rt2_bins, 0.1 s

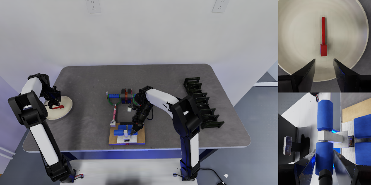R 179 -20 130, -61 50 -61, 71 1 -70, 28. L 423 480 63, 9 -1 -100, 98 16 8, 32. Camera -126 -53 815, 64 -1 -76, -1 -100 0

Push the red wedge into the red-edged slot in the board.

0 127 128 127 129 129 128 255 128 128 125 128 128 128 164
